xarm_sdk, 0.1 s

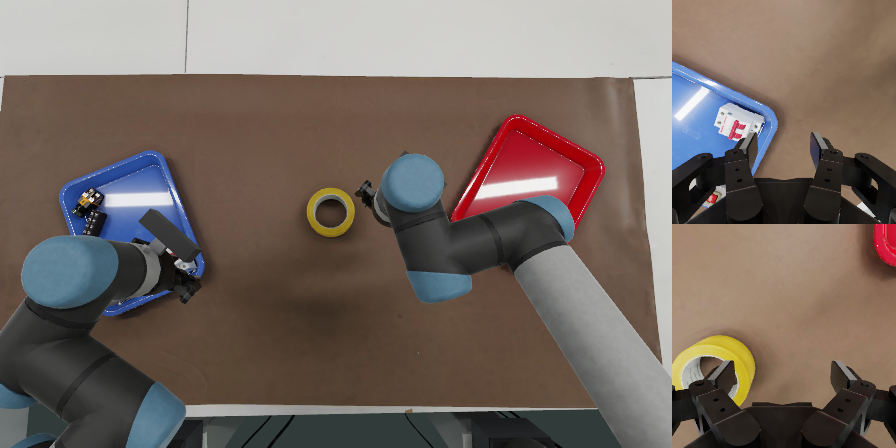R 556 -101 132, -1 0 -100, -65 -76 1, 85. L 448 282 206, 0 0 -100, -65 -76 0, 48. Camera 445 -2 876, 13 0 -99, -1 -100 0
right.set_servo_cartesian([556.2, -100.9, 131.6, 179.7, 0.4, -40.7])
right.set_gripper_position(849)
left.set_servo_cartesian([448.2, 282.2, 206.2, -179.9, 0.1, -40.7])
left.set_gripper_position(479)

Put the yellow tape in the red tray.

right.set_servo_cartesian([553.4, -30.4, 82.2, 179.8, 0.4, -40.7])
left.set_servo_cartesian([448.3, 282.1, 206.5, -179.9, 0.1, -40.7])
left.set_gripper_position(481)
